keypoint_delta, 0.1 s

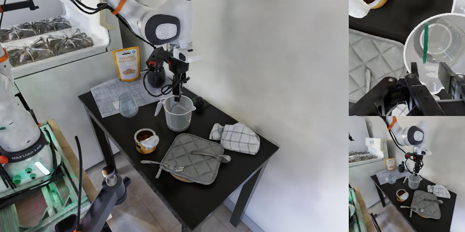R 11 506 690, -2 100 -10, 16 10 98, 28. Camera 691, 0 66 75, 100 1 0

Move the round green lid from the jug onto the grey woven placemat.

R500526507500498499499499488
